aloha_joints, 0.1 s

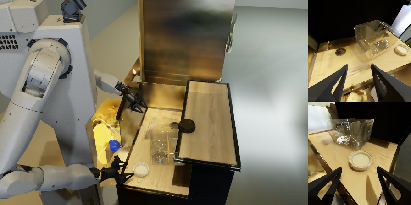R joints 31 -30 33 91 -12 25 -16, 276 -126 59, 89 35 -28, 36 -93 0, 89. L joints -29 45 -10 -107 25 6 16, 400 267 184, 69 -52 -51, -60 -80 0, 60. Camera 306 -1034 1135, 10 82 -56, 99 -12 0
[-0.513, 0.786, -0.172, -1.869, 0.442, 0.113, 0.280, 0.67, 0.545, -0.531, 0.578, 1.595, -0.209, 0.438, -0.278, 0.99]

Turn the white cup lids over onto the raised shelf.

[-0.513, 0.786, -0.172, -1.869, 0.442, 0.113, 0.280, 0.67, 0.542, -0.530, 0.577, 1.594, -0.209, 0.440, -0.277, 1.00]
